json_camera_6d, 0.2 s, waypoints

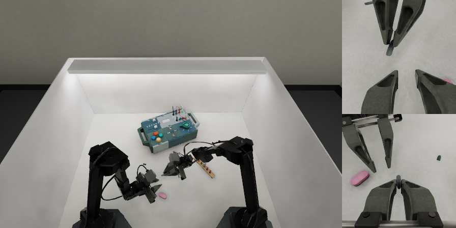R -27 321 944, -76 57 31, -26 -71 65, 5. L -68 364 916, 61 12 79, 58 61 -54, 21. Camera 975, 1 -67 -74
{"right": {"position": [-0.027, 0.321, 0.944], "rotation": [-0.590, -0.417, -0.692, -0.261, -0.712, 0.652], "gripper": 0.005}, "left": {"position": [-0.068, 0.364, 0.916], "rotation": [0.549, -0.780, -0.302, 0.577, 0.615, -0.538], "gripper": 0.021}}

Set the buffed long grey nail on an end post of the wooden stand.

{"right": {"position": [-0.027, 0.321, 0.944], "rotation": [-0.590, -0.418, -0.691, -0.260, -0.712, 0.652], "gripper": 0.000}, "left": {"position": [-0.079, 0.351, 0.926], "rotation": [0.539, -0.724, -0.431, 0.418, 0.674, -0.609], "gripper": 0.020}}
